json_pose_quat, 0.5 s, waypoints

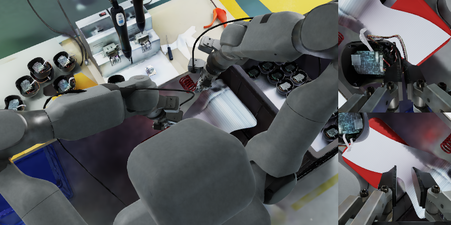R 392 -303 127, 20 18 -96, 68 -74 0, 22. L 347 -149 82, 5 -26 -96, -75 62 -21, 4. Camera -74 93 1089, 40 -24 -88, -51 -86 0
{"right": {"position": [0.392, -0.303, 0.127], "rotation": [0.049, -0.923, -0.360, -0.128], "gripper": 0.022}, "left": {"position": [0.347, -0.149, 0.082], "rotation": [0.031, 0.414, -0.900, 0.132], "gripper": 0.004}}

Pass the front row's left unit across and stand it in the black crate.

{"right": {"position": [0.397, -0.253, 0.125], "rotation": [0.055, -0.906, -0.400, -0.127], "gripper": 0.021}, "left": {"position": [0.346, -0.150, 0.083], "rotation": [0.031, 0.414, -0.900, 0.133], "gripper": 0.000}}
